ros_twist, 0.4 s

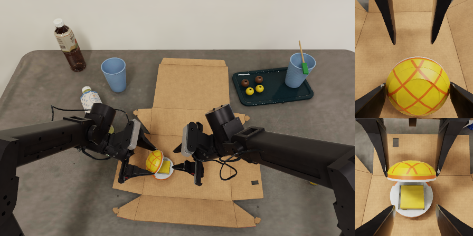R 313 11 76, 6 76 -65, 100 -7 1, 45. L 313 80 61, -6 -80 -60, -100 7 0, 69. Camera 1 -4 718, 57 2 -82, 1 -100 -1

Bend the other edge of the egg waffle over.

right_twist: {linear: {x: 0.014, y: -0.192, z: 0.009}, angular: {x: -0.49, y: -0.05, z: -0.27}}
right_gripper: {position: 0.048}
left_twist: {linear: {x: 0.001, y: -0.027, z: -0.014}, angular: {x: 0.78, y: -0.05, z: 0.00}}
left_gripper: {position: 0.062}
